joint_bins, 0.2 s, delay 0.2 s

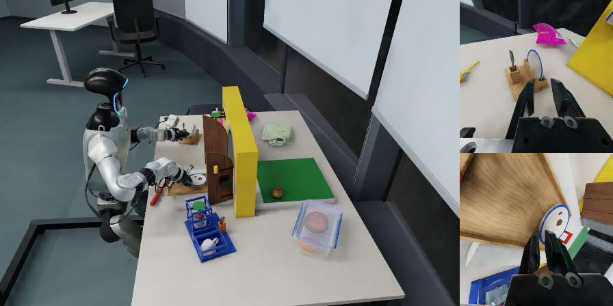R joints -53 -68 59 -29 -17 16 45, 287 -80 62, 42 41 -81, 60 55 58, 7. L joints 4 28 -4 -38 -50 17 73, 259 284 72, 67 65 -36, 73 -67 16, 24. Camera 367 -1108 909, 6 82 -57, 100 -8 0

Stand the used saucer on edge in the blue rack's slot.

127 128 128 128 129 128 129 69 128 128 128 128 128 128 128 74
